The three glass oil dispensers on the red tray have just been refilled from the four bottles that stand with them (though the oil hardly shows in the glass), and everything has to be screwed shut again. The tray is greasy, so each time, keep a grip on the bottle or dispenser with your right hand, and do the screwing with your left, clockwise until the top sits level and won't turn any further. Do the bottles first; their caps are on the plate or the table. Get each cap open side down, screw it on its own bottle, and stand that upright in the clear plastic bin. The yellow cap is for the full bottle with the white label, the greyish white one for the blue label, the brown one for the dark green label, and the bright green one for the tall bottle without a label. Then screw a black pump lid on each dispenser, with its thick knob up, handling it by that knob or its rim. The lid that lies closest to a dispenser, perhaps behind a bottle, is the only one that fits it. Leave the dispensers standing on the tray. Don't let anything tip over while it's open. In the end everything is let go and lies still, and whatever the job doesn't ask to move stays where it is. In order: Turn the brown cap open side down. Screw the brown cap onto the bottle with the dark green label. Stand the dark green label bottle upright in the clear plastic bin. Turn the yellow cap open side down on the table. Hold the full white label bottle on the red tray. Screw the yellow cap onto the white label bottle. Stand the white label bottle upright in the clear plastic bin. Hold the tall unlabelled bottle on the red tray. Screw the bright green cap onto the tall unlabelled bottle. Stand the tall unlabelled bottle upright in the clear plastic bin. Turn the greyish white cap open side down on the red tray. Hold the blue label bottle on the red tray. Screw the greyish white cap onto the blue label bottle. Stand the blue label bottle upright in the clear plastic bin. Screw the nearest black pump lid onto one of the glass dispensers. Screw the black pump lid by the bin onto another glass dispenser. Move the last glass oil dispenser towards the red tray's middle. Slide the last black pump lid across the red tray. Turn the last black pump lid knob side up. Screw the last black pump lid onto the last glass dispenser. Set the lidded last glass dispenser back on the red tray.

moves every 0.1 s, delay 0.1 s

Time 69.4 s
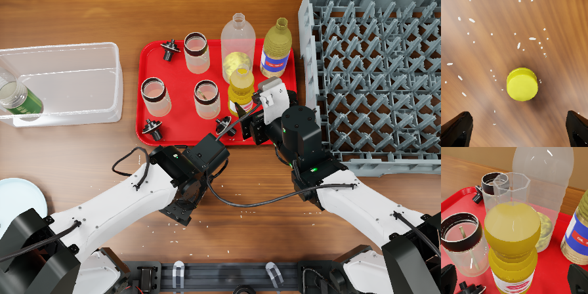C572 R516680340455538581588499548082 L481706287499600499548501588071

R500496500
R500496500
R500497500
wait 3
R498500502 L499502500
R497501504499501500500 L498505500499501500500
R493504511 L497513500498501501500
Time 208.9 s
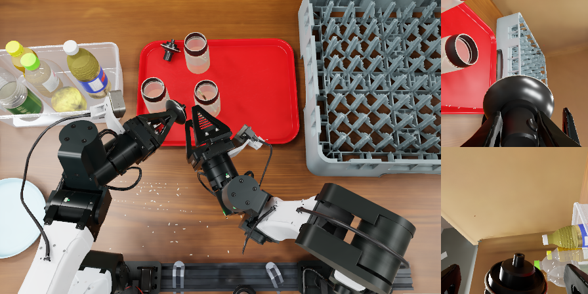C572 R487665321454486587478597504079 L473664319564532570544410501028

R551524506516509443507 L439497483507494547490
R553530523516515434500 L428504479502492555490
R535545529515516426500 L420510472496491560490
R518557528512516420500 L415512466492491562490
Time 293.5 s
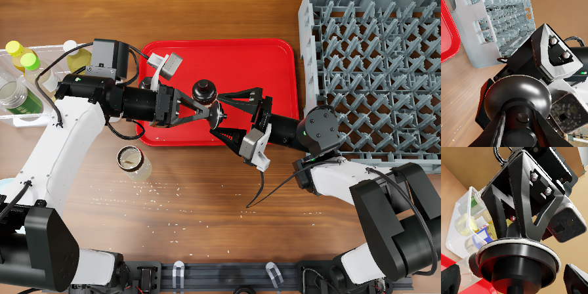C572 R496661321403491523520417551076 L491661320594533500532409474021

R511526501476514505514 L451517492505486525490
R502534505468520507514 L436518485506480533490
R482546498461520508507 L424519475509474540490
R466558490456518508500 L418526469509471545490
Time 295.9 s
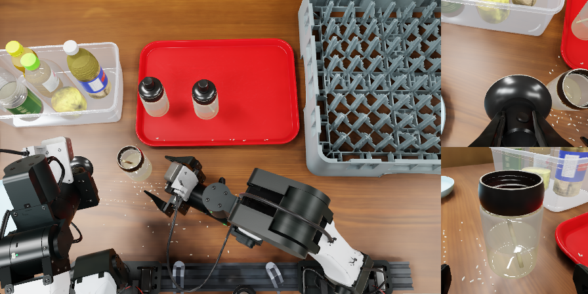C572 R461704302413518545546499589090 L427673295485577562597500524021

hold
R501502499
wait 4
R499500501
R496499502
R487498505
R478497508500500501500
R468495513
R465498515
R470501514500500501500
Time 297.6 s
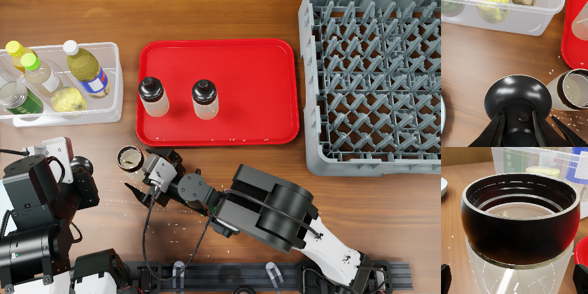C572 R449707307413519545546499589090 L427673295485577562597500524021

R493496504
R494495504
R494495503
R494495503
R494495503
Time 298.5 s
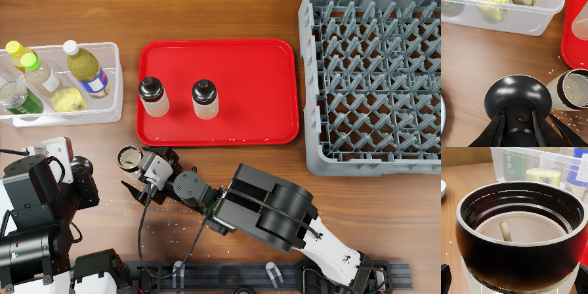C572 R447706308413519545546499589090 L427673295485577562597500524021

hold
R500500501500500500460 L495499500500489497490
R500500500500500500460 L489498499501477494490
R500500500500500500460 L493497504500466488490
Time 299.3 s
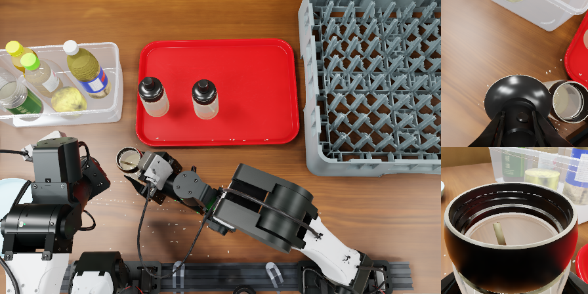C572 R447706308413519546546499589062 L432676296480585548581487557021

L530489519493440471490
L534489520491435471490
L538490519488433470490
L534490518488439474490
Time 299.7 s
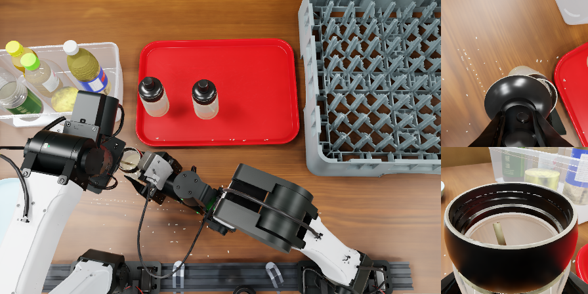C572 R447706308413519546546499589062 L442675301483596521534486593021

L530492516488446478490
L521493511491461485490
L513493508493473490490
L506494505496484494490
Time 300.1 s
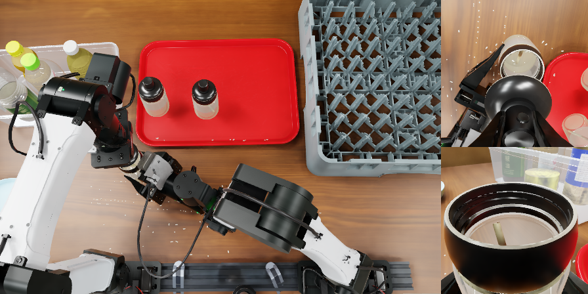C572 R447706308413519546546499589062 L450674305496600502484498599021

L503494505498491497490
L502495503499496498490
L501495503
L501495502
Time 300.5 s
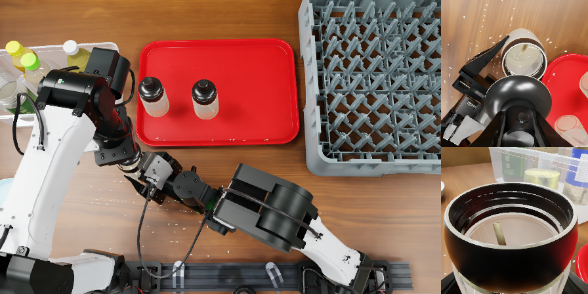C572 R447706308413519546546499589062 L452674306499600499475500597021

L500495502
L500497502
L500499502
hold
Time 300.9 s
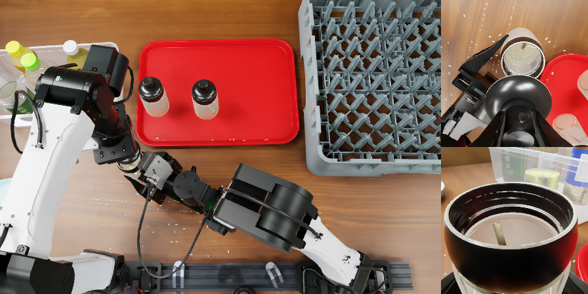C572 R447706308413519546546499589062 L452673306499600499474501597021

hold
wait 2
L498501500500499500490
L496502499500498500490
L494507499499496500490
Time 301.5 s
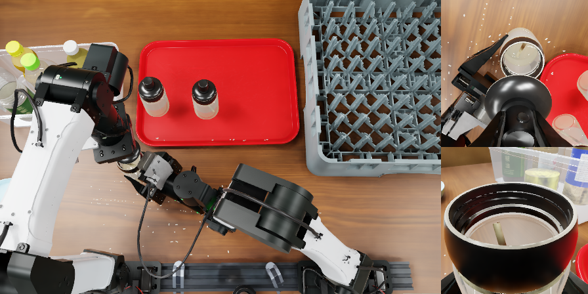C572 R447706308413519546546499589062 L451672307500600499473501596021

L492513499499496500490
L492522497498496500490
L492529495497497501490
L496530494497498501490
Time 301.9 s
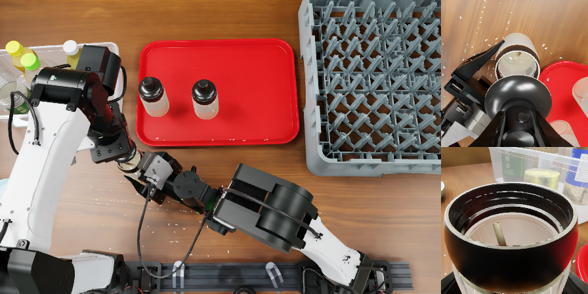C572 R447706308413519546546499589062 L449676307500600499469501595021

L498528495
L499523496499500500490
L499518496
L500513495
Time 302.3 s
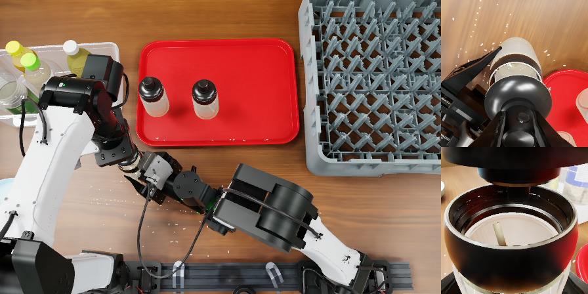C572 R447706308413519546546499589062 L448682308500600499467501594021

L500510495
L500508495
L500508495
L500508495
L500508495
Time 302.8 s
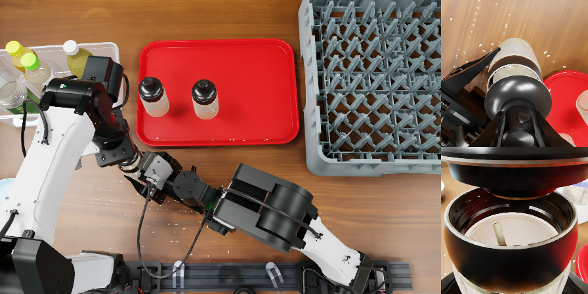C572 R447706308413519546546499589062 L448683308500600499467501594021

L500506495
L500503497
hold
hold
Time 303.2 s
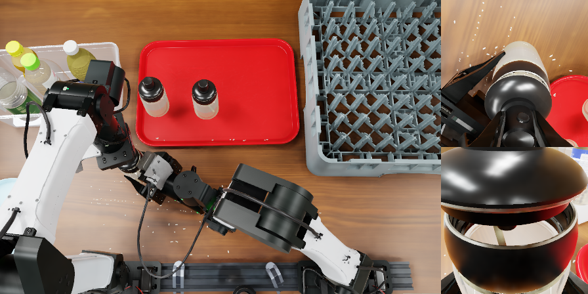C572 R447706308413519546546499589062 L448685307500600497467502594021

hold
L500501500501500500507
L500503500
L500507500
L500510500
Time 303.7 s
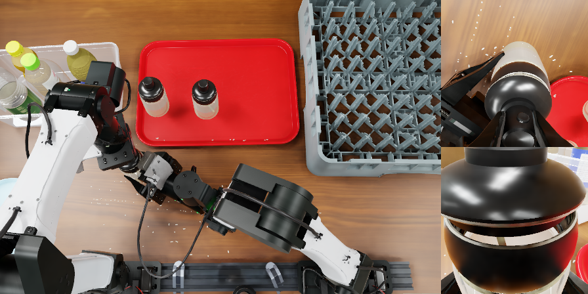C572 R447706308413519546546499589062 L448687307500600498467502594022

L500510499
L500510499
L500510499499504500500
L500510499498509500500
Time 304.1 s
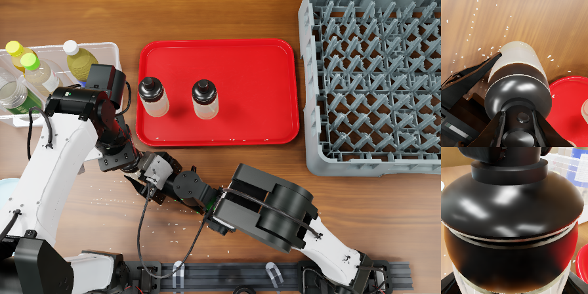C572 R447706308413519546546499589062 L448687307500600500467500594022

L499510499498525501500
L499510499497539501500
L499510499497554501500
L498510499497564501500
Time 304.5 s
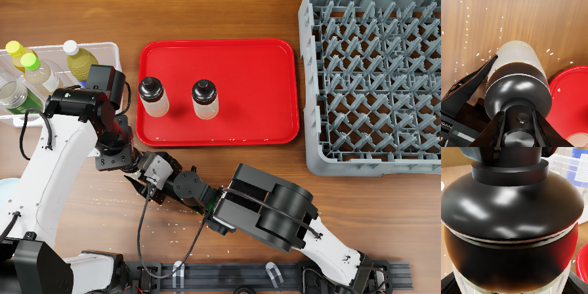C572 R447706308413519546546499589062 L448687307500600501489499599022

L498509499497570501500
L498509499497573501500
L497509499497574502500
L497506499498575502500
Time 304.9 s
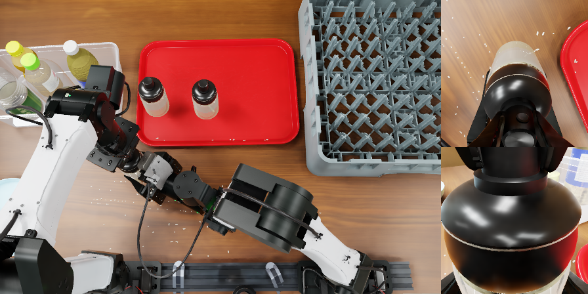C572 R447706308413519546546499589062 L447688307501600501552499586022

L497506500498575502500
L497506500498575502500
L497506500498575502500
L497506501498575502500
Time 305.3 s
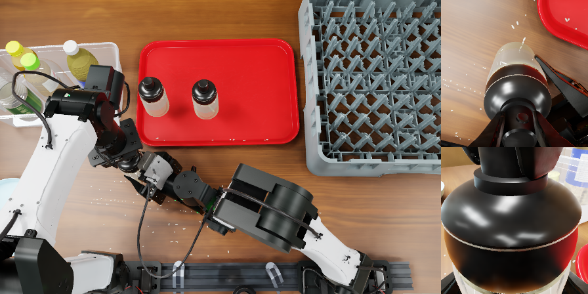C572 R447706308413519546546499589062 L446688308501600501598499522022

L497506501498575502500
L497506501498575502500
L497506502498575502500
L497506502498576502500
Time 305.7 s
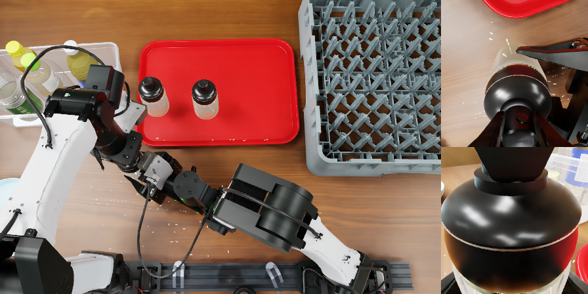C572 R447706308413519546546499589062 L446688308502600501592499460022

L497506502498576502500
L498506502498576503500
L498506502498577503507
L498506502498578503500
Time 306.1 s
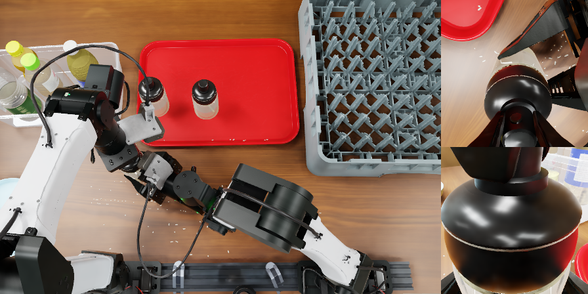C572 R447706309413519546547499588062 L447688309503600501545500411022

L498506502498576503500
L498506502498573504500
L498506502499559504500
L497506502499545504500
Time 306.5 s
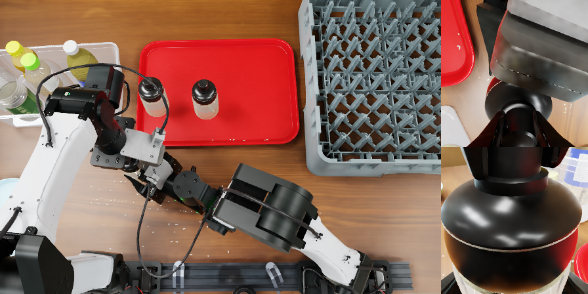C572 R447706309413519546547499588062 L448688310504600500480501402022

L496506502499530504500
L495506502498519504500
L495506503498512504500
L496506503499509504500
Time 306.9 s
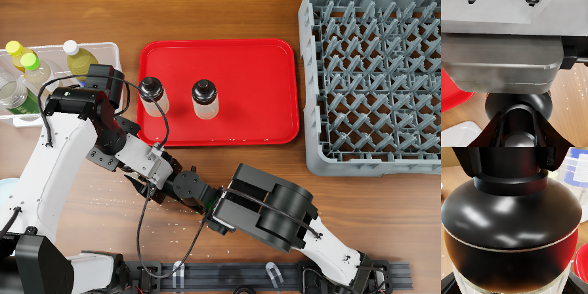C572 R447706309413519546547499588062 L448688309504600500455502411022

L496506503499507504500
L496506503498505504500
L495506503498504504500
L495506503499503504500
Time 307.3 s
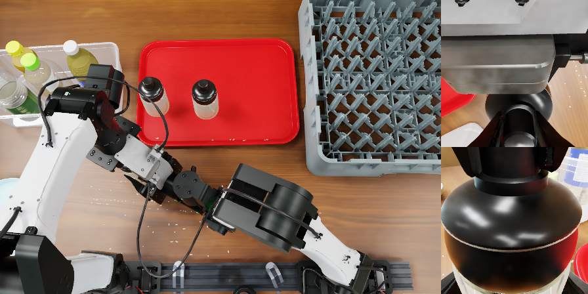C572 R447706309413519546547499588062 L448688309504600500452502412022

L495506503499503504500
L495506502498502504500
L495506502498502504500
L496506503499502504500
L496506503499502504500
L495506502498502504520
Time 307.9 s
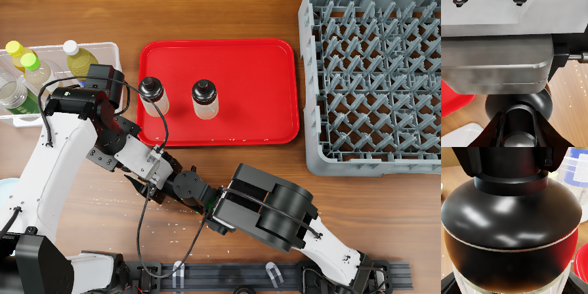C572 R447706309413519546547499588062 L448688309504600500451502413022

L495506502498502504520
L495506501498501504512
R502500502 L498503499
R502500502
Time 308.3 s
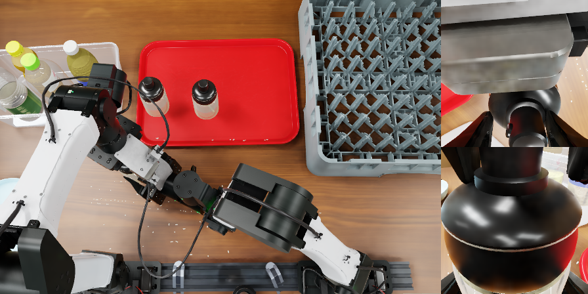C572 R447706308412519544545499589062 L447690310500600499449499414042

R502500502
R502500502 L500500500
R502500502
R502500502 L500493500500495499500
R502500502 L500487500501491499500
R501500501 L494478496504478498500
R501500501 L489470493507465498500
R501499502 L477466487513448497540
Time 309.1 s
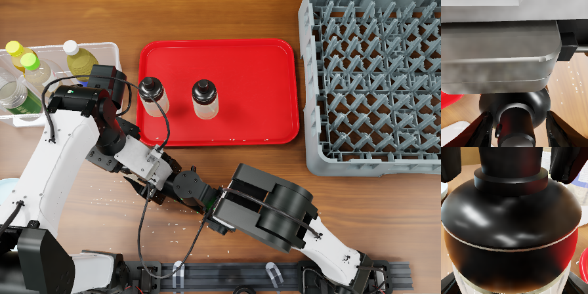C572 R447706308412519544545499589062 L446689308499600497458497409042

R501497502 L469467482516436496540
R501487501501500501490 L462474474516428495527
R500476501501500502490 L460482470515425494509
R500454501502499503490 L459485469515424493500
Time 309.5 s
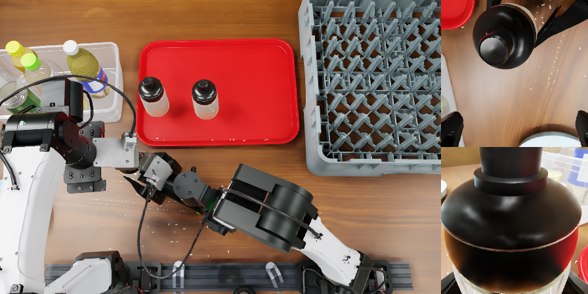C572 R447706308413520545546499589062 L434680302498599512519513403088

R498432501503497505490 L459486469516424493500
R499407505504496508490 L460486471516428494500
R497385508506495512490 L461487472515433494500
R500374513507494514490 L468488478513447496500
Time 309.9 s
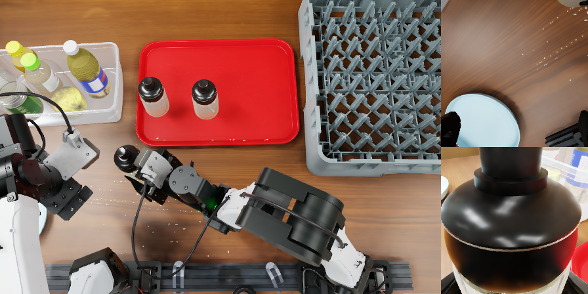C572 R449697307414528544545499589062 L419676290489597522581522446090

R502372517508494514490 L474490483511459498500
R501376517508491513490 L485492490508475499500
R502379514508488513490 L491494494506485500500
R508395519508484512490 L496495498505492500500
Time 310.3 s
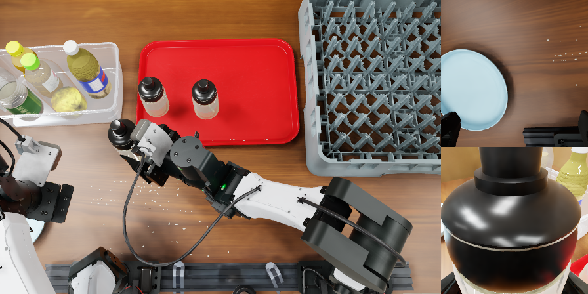C572 R453674313414529541544502590062 L411675285481595524596523484090

R514410526508482512490 L498495500504495500500
R524428542509482511490 L499495500504497500500
R531440551509483511490 L499495500503497501500
R534447558511483510490 L499495500503498501500
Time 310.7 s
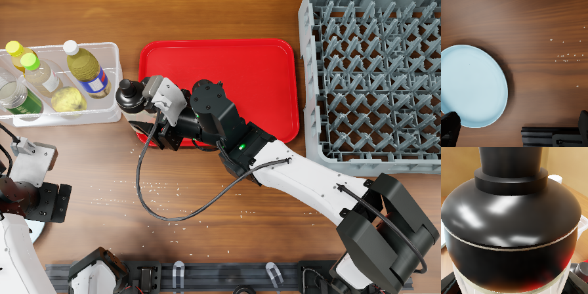C572 R461660327410526534537505593062 L410675284481595524597523488090

R534459560510483508490 L500495501503498501500
R535469561509484506490 L500495501503498501500
R536470562509485505490 L500496501
R531480558509487505490 L500498501
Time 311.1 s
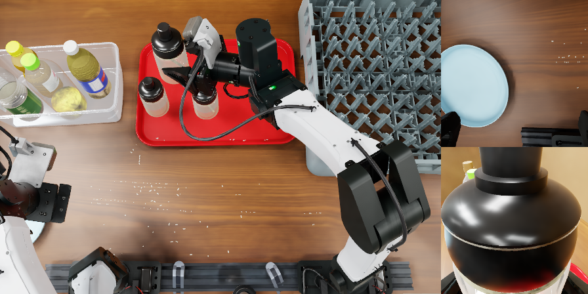C572 R476657353408524530532506594062 L410674284480595525597523490090

R526490555509489505490 L500498501
R512513543506490504490
R501531535505492503490
R490541527506492503490
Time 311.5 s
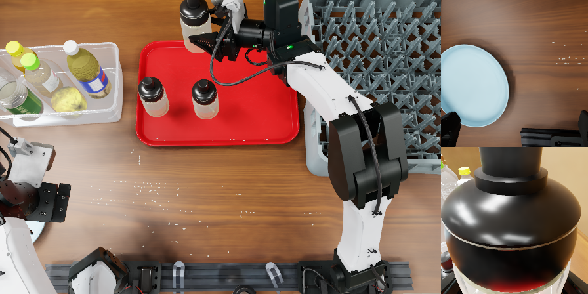C572 R485666373407523528531508595062 L410674284479594526597524491090

R485541524508492504490
R485532519509492504490
R487525515509493504490
R489515509510493505490
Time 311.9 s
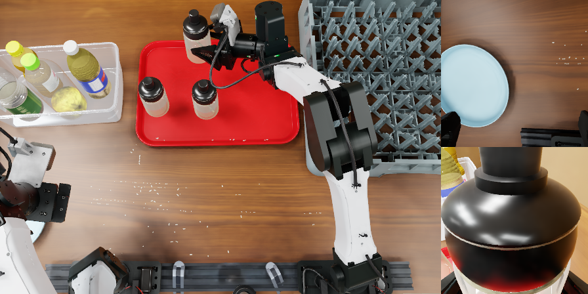C572 R484691381407525527530510595062 L410674284479594526597524491090

R490508506511493505490
R491506502509493505490
R492505501509493504490
R492501501509493504490
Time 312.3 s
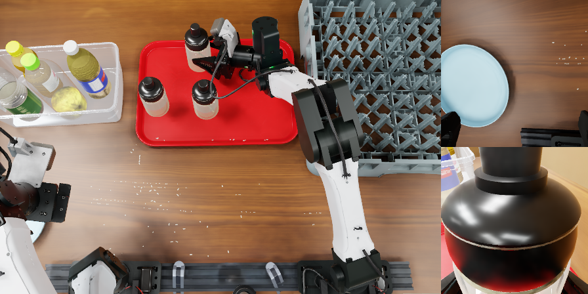C572 R483705383407523527530508595062 L410674284479594526597524491090

R492501501508493504490
R493501500506494503490
R494502499504495502490
R495502499503495501490
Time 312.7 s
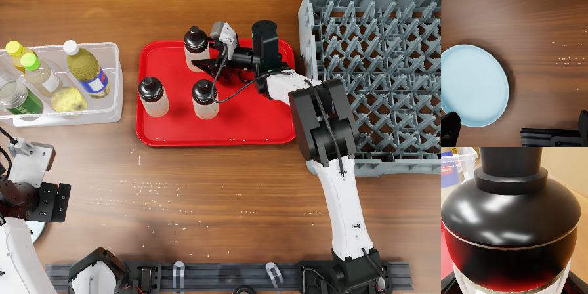C572 R482705383406520526527503596062 L410674284479594526597524491090

R495502499503495501490
R496502499502496501490
R496502499502496501490
R496502499502496501490
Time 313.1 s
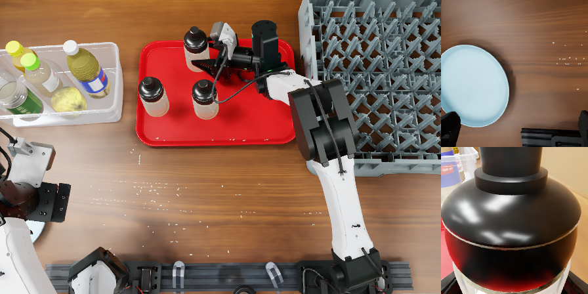C572 R482705384405519526527502596062 L410674284479594526597524491090

R496502499502496501490
R497501498501497501490
R498501498
R498501498
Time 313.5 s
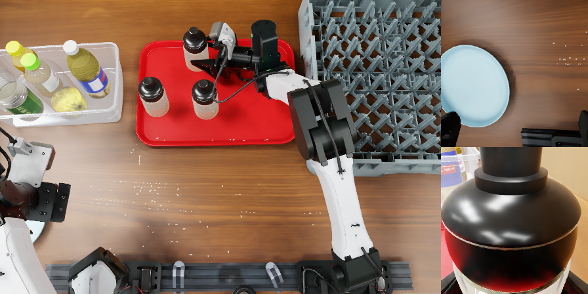C572 R481705384405518524525500597062 L410673284479594526597524491090

R499501498
R499501498
R499501498
R499501498
R499501498
R499501498
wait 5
R500501499499500500523
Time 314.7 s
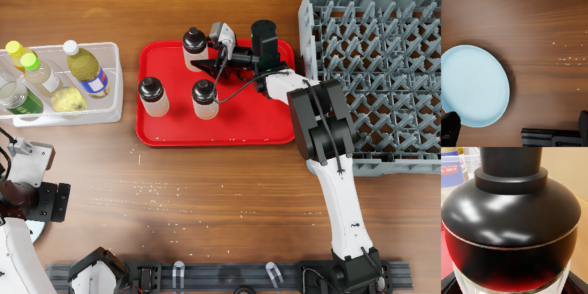C572 R481705384404518524524500597062 L410673284479594526597524491090

R499501499499500500523
R500501499499500500519
R502498502
R504496504
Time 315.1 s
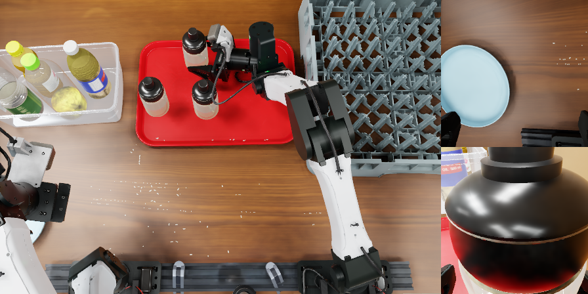C572 R480706382404518522522502597083 L410673284479594526597524491090

R504497504
R504496503
R504496502502500500500
R508493498
R512490494502498500500
R524478492504498500500
R533459493506498501500
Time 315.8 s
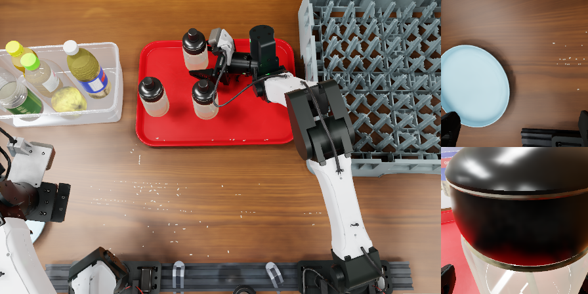C572 R481710380404520521522505597083 L410673284479594526597524491090

R538434496509498502500
R538415498511499503500
R534412497511499503506
R530419495508499502506
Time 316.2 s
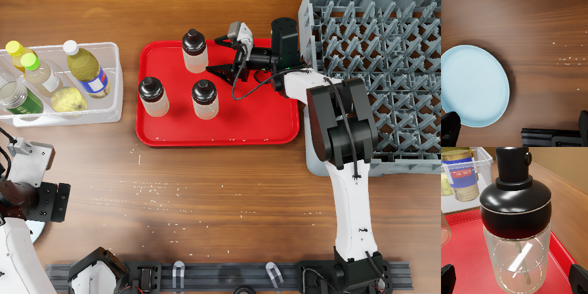C572 R495694379404519522523504597086 L410673284479594526597524491090

R525442495505499501500
R521461495504500500500
R514475496504500500500
R508481496504499501500
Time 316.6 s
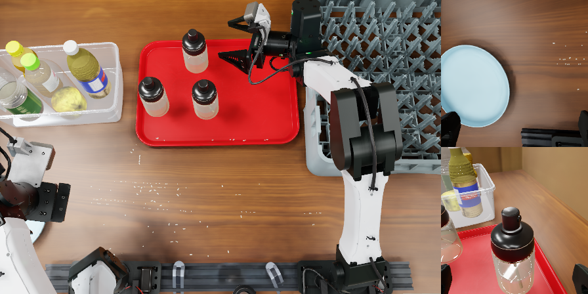C572 R501684379404519522524505597089 L410673284479594526597524491090

R504480497505499501500
R504479497505499501500
R504480497505499501500
R504479498505500501500
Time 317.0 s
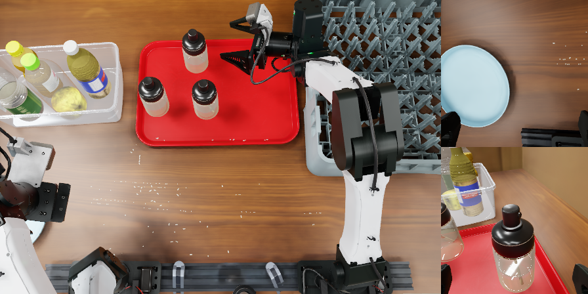C572 R501684378404519522523505597089 L410673284479594526597524491090

R503481498505500501500
R502487499503500500500
R501494500
hold
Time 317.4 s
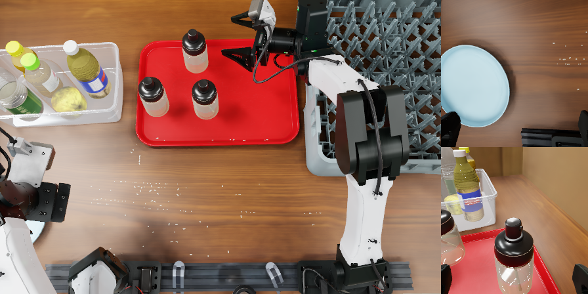C572 R502678377404518522523502597089 L410673284479594526597524491090

hold
hold
hold
hold
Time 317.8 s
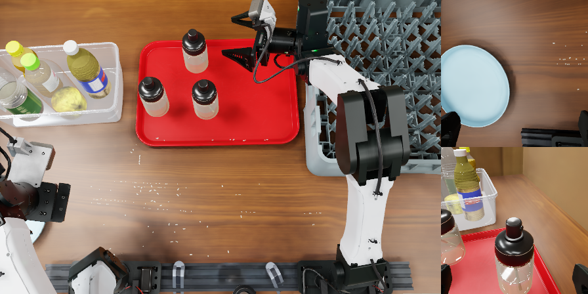C572 R502679377404518522523502597089 L410673284479594526597524491090

hold
hold
hold
hold
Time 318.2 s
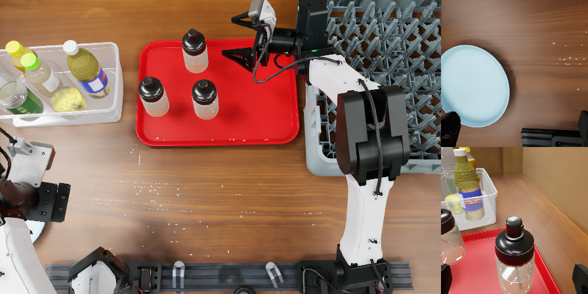C572 R502679377404518522523502597089 L410673284479594526597524491090

hold
hold
hold
hold
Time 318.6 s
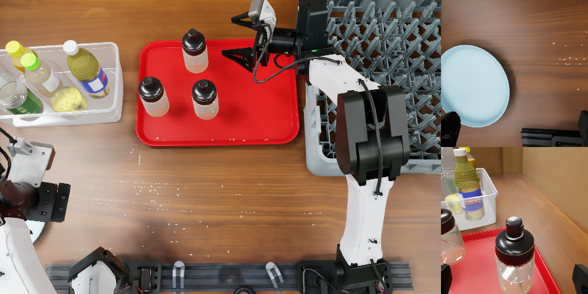C572 R502679377404518522523502597089 L410673284479594526597524491090

done
